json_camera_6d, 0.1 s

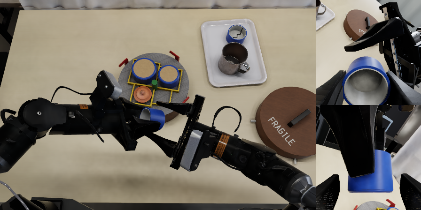R -1 33 606, -90 -36 25, 32 -93 -17, 70. L -19 30 595, 87 2 50, 40 55 -73, 46. Camera 849, -1 -37 -93
{"right": {"position": [-0.001, 0.033, 0.606], "rotation": [-0.294, 0.075, -0.953, 0.320, -0.932, -0.173], "gripper": 0.070}, "left": {"position": [-0.019, 0.030, 0.595], "rotation": [0.291, -0.832, -0.473, 0.401, 0.555, -0.729], "gripper": 0.046}}

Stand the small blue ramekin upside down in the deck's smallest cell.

{"right": {"position": [0.000, 0.033, 0.605], "rotation": [-0.294, 0.080, -0.953, 0.321, -0.930, -0.177], "gripper": 0.066}, "left": {"position": [-0.019, 0.030, 0.594], "rotation": [0.292, -0.832, -0.473, 0.401, 0.555, -0.729], "gripper": 0.035}}
